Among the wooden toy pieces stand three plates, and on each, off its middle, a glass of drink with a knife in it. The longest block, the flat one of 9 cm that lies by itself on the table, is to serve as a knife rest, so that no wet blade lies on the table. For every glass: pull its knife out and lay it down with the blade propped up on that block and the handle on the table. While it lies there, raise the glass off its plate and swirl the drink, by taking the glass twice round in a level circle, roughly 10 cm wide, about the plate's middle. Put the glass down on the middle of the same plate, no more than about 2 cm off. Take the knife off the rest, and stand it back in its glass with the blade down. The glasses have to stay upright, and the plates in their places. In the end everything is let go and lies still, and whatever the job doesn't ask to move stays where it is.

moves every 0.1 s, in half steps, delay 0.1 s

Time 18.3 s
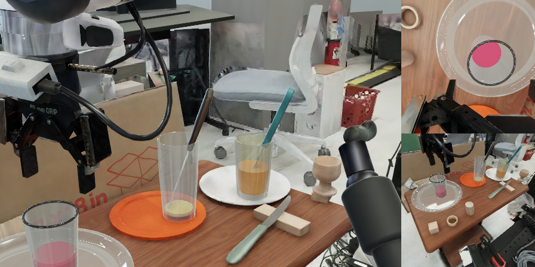C521 R454578403500600501412500548088e551460356

R490496490498500500500
R490496490
R490496490
R494498492
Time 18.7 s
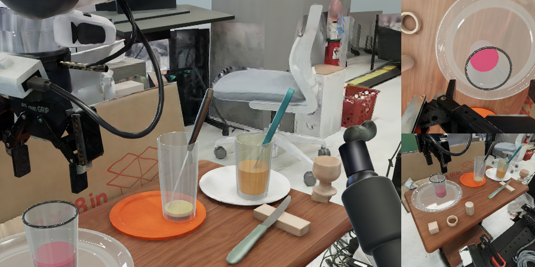C521 R452577401500600500412500548088e550460356

R499500496
hold
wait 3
R500524500
R500550500
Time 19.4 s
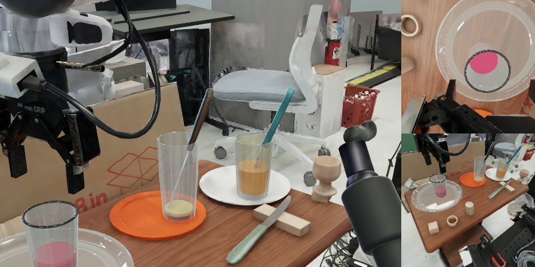C521 R452578400501600500412501548088e549461356

R498564502
R498556502
R498532502
R500524500
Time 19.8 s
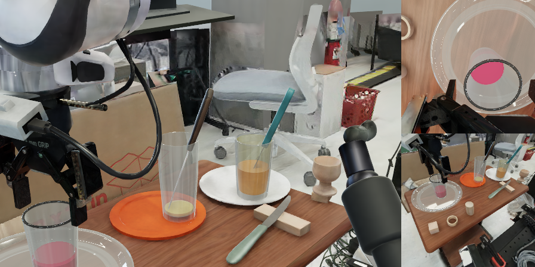C521 R451589400501600499412501548088e546465358

R500518502500500502465
R500514502500500502465
R498506502500500502468
R498502500500500500478
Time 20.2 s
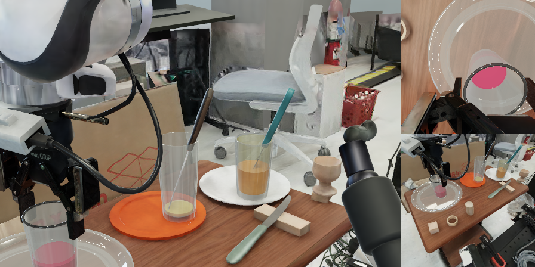C521 R451592401500600499413500548067e545466359

R498500500500500500486
R498500500500500500486
R500496500500500500486
R500490500
R505480497
R509470496
R524466493
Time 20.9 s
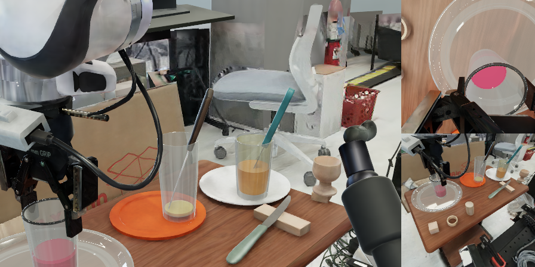C521 R452589400500600499413501549067e547464358

R533468489
R531480490
R520488494
R511496496
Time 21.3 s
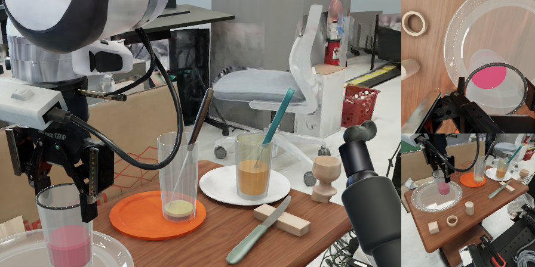C521 R457585399501600499413501549067e551460356

R509496498
R505494497
R500494498
hold
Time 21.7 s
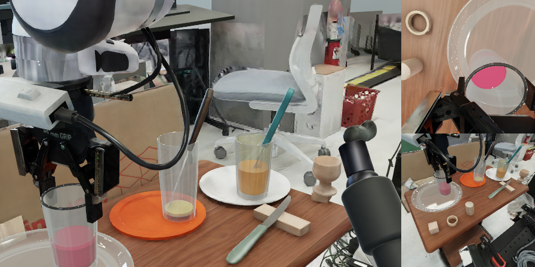C521 R458585398501600499413501548067e552459355

hold
hold
hold
hold
hold
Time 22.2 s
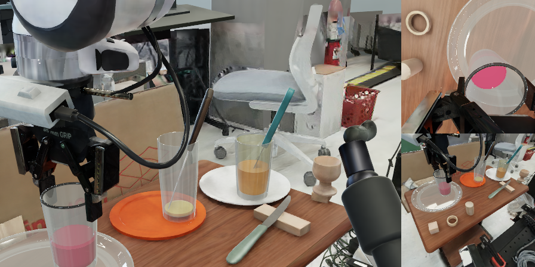C521 R458584399500600499413501548067e552459356

hold
R503500515
R505500532
R494500556
R479502567
R456504560
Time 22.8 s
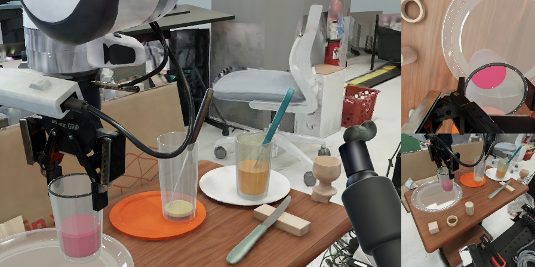C521 R458584408499600499413500548067e550462358

R446504549
R433502526
R428500512
R428500490
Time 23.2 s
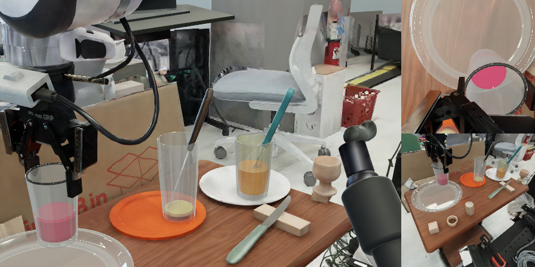C521 R445584414499600499412500548067e543470362

R433500477
R450502458
R461502446
R486502435
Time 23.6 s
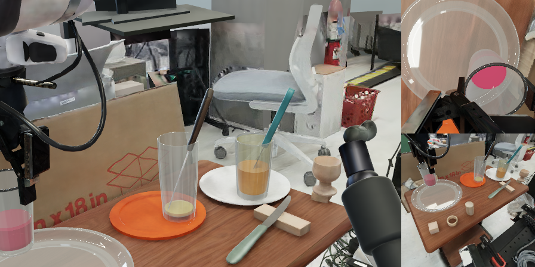C521 R434584406499600499412500548067e538475361

R501500433
R526500438
R539500443
R558502460
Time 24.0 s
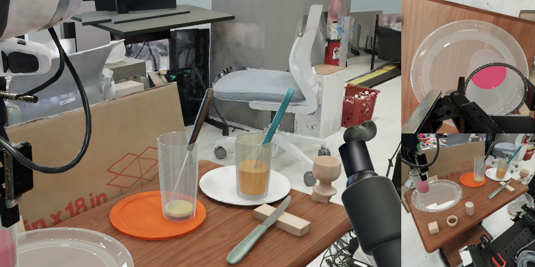C521 R437584392500600499412501548067e540469356

R568502472
R572500498
R571500512
R560500534
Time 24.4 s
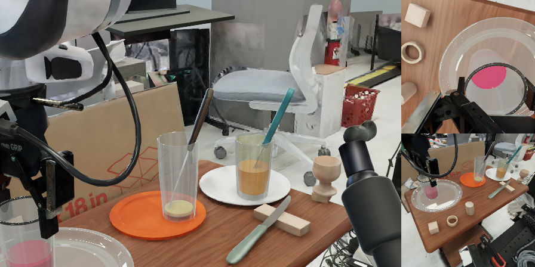C521 R451584390500600499413501548067e548461353

R553502547
R531500562
R518502567
R491500568
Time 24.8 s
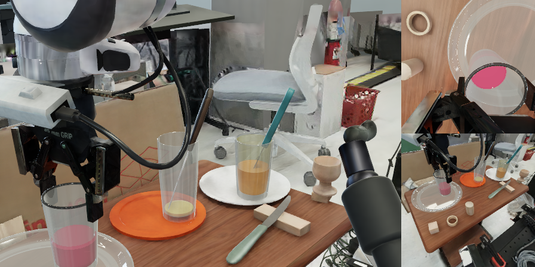C521 R459584402500600499413500549067e551460356

R475504566
R453502555
R443502545
R431500524
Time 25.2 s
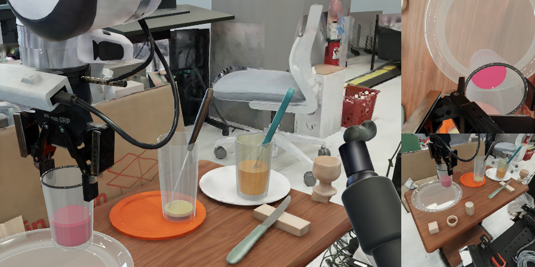C521 R452584413499600499413500548067e546466361

R426502508
R430502484
R435500471
R453500455
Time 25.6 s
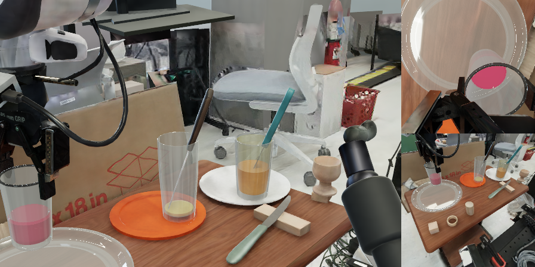C521 R438584411499600499412500548067e539474361

R465500445
R490502434
R505500431
R532500440
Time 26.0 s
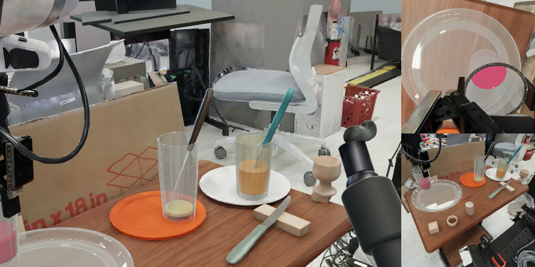C521 R434584398500600498412501548067e538473357

R545500446
R561502464
R567500476
R572500500
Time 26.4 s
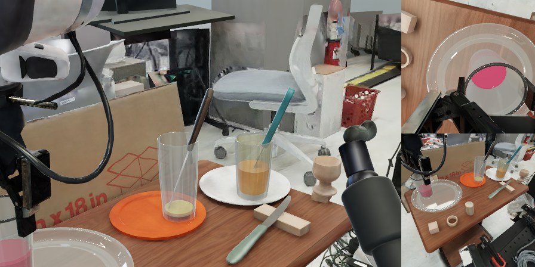C521 R444584389500600499412501548067e544464353

R570502516
R559502540
R550500550
R527500563
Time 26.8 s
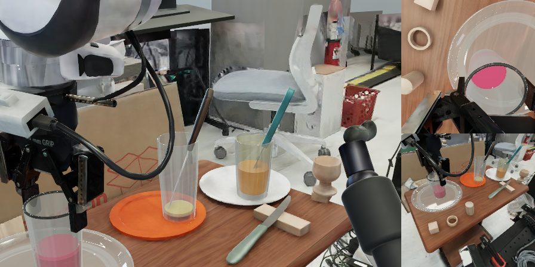C521 R457584396500600499413501549067e550459353

R513500569
R481502557
R461504545
R440504511
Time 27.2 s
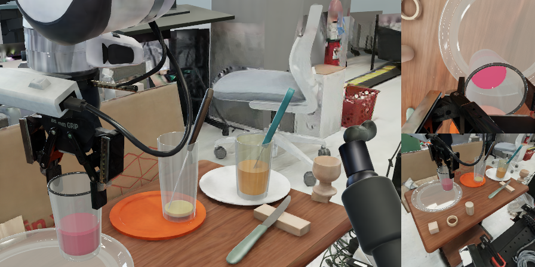C521 R456584408499600499413500548067e549462357

R442504493
R462504487
R481508485
R491514484
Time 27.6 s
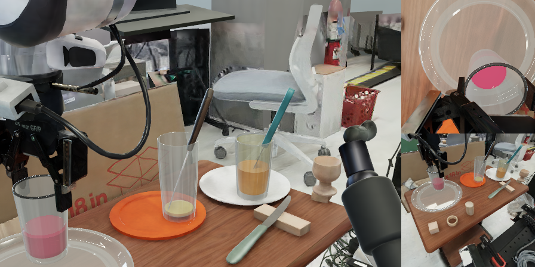C521 R448585405500600499412500548067e544466358

R489516477
R489512485
R498512500
R501514504
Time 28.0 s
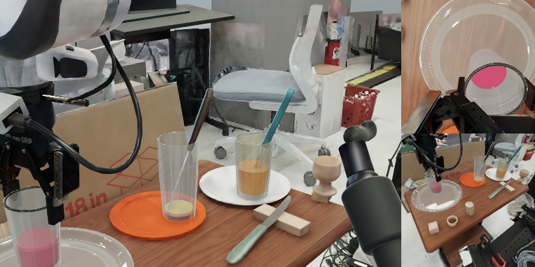C521 R446587402500600499413501548067e543467357

R500518502
R498518500
R498512500
R498512502
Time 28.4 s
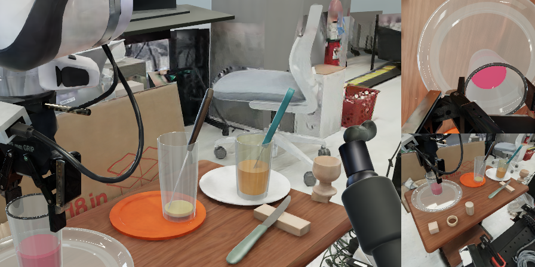C521 R446590402500600499412501548067e542468358

R498512502
R500510502
R499504504
hold
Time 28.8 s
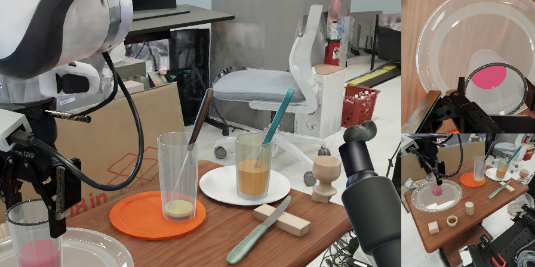C521 R446591402500600499412501548067e542469358

hold
hold
hold
hold
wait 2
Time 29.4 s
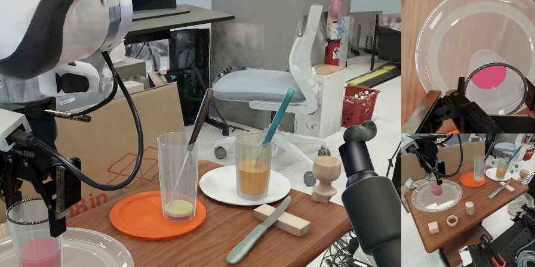C521 R446591402500600499412500548067e542469358

hold
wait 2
R500502500500500500520
R500502500500500500520
R500502500502500500521
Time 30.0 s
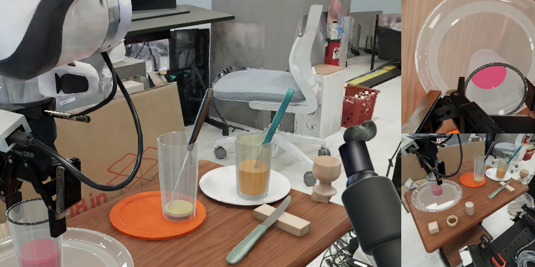C521 R446591402500600499413500548076e541469358

R500502498500500500512
R500492498
R500478500
R508464502
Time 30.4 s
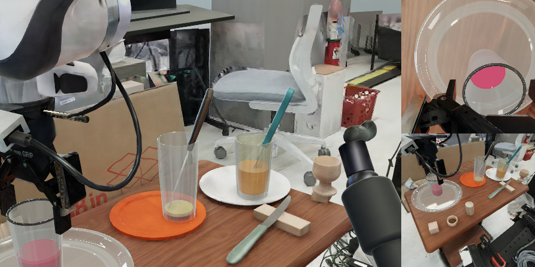C521 R446590402500600500413500549088e542468357

R516458502
R539466509500502500500
R557472513502504500500
R568486515502504498500
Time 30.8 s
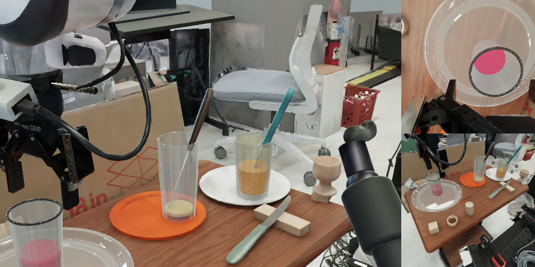C521 R452583404501600500413500550088e547463356

R567492513502504498500
R566504515504504499460
R566508515506504499460
R569514513507504495460
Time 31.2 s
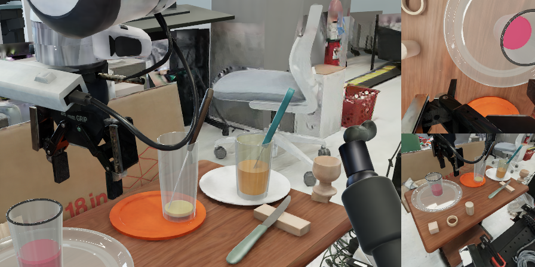C521 R466582408502600503415500553075e553457354

R565516512509504496469
R564520514512502494478
R565522510512502494488
R563524510512502492500
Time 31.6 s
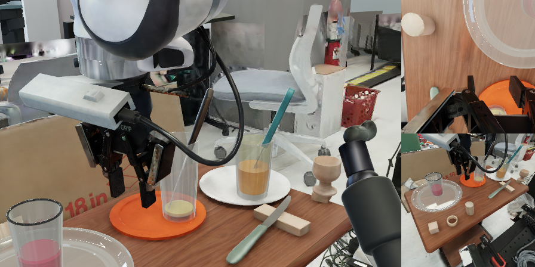C521 R479586411507599509417501555044e557454353

R561526512514502493500
R563528512516502491500
R563528510516502491500
R563524512519502490500
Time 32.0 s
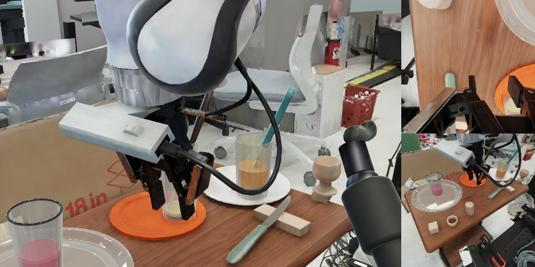C521 R492592414514597519417500556044e559453351

R559522513519500488500
R536514506512498492500
R528512504510500494500
R533512509512500494500
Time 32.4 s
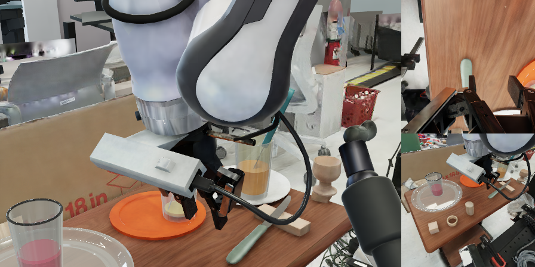C521 R501595416520594528418500557044e558453350

R537516508512500492500
R526512504509498496500
R517506506507498495500
R518506504507500495500
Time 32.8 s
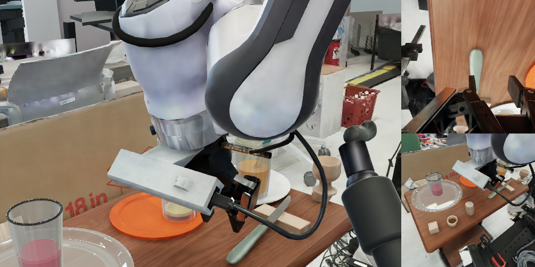C521 R507597418524591535417500556044e558453350

R516508502505500497500
R514506501505500497500
R514506501505500497500
R514506501505500497500
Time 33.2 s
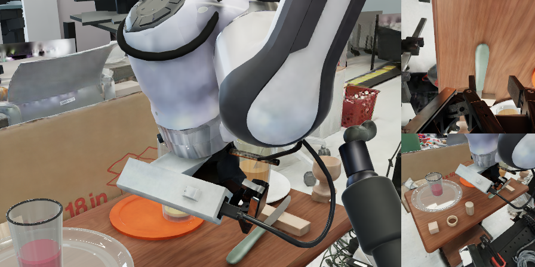C521 R510598418526589538417500556044e557453349

R512506501505500497500
R506502501
R502502498
hold
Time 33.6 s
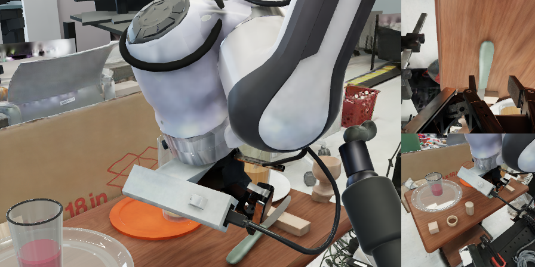C521 R511599418527588540417500557044e556454349

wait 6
R505518507
R511536515
R512546519
R510540519
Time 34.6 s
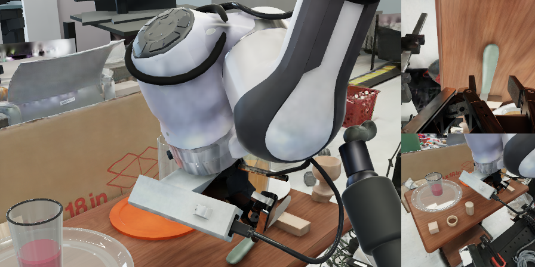C521 R514605420528587540418500557044e554456351

R505524513
R504518511
R500512508500498500460
R501508506500498500460
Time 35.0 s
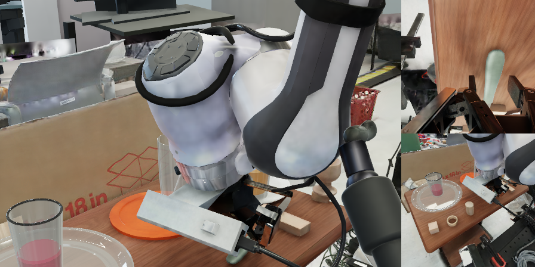C521 R515609422528587540417500556042e551459353

R500504502500500502460
R500500502500500502468
R500500500500500500478
R500500500498500500483
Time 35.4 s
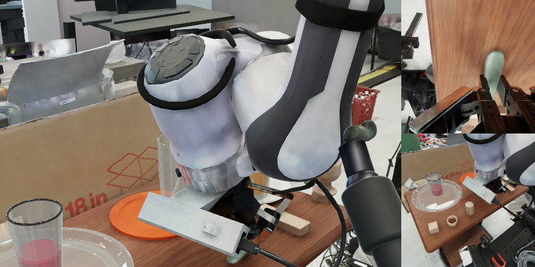C521 R515610423527587540417500556018e550459353

R500490500498500500483
R500478500500500500483
R497454497495498503490
R494438490488496506490
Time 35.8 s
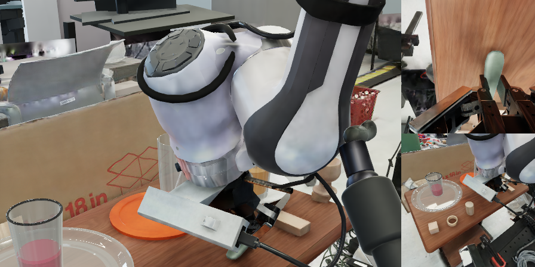C521 R514606423526588540417500555018e554456353

R481424477479496514490
R469420466472494516490
R451422452467492517490
R443426450467492517490
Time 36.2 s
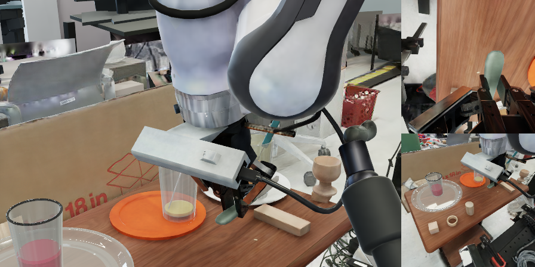C521 R508590417515596525414500552018e566449349

R435430451465494517490
R433432452465494517490
R428430457465492517490
R425430459467490517490
